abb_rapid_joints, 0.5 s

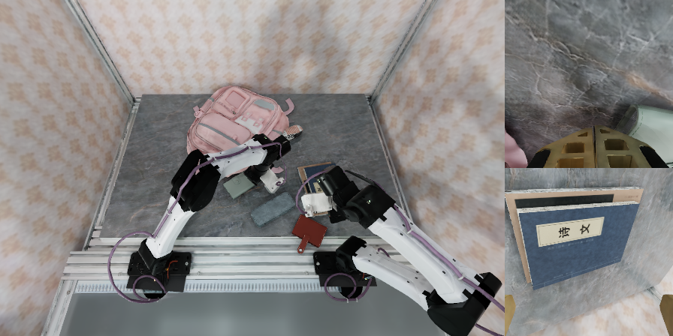R joints 37 47 45 -63 25 -72, 190 -252 145, 54 -11 -83, 82 26 50, 97. L joints -46 134 109 -65 -13 82, 319 -10 13, 16 16 -97, -76 64 -2, 0. Camera -114 0 849, 49 0 -87, -1 -100 0
T_ROB_R: MoveAbsJ [36.8,47.5,44.9,-62.9,24.6,-72.0], vmax, fine, tool0;
T_ROB_R: g_MoveTo 97.0;
T_ROB_L: MoveAbsJ [-45.7,133.8,108.7,-65.4,-12.7,82.1], vmax, fine, tool0;
T_ROB_L: g_MoveTo 0.0;

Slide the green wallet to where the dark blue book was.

T_ROB_R: MoveAbsJ [34.8,48.2,47.4,-65.2,19.6,-74.9], vmax, fine, tool0;
T_ROB_R: g_MoveTo 96.9;
T_ROB_L: MoveAbsJ [-45.7,133.4,108.3,-67.8,-12.9,82.5], vmax, fine, tool0;
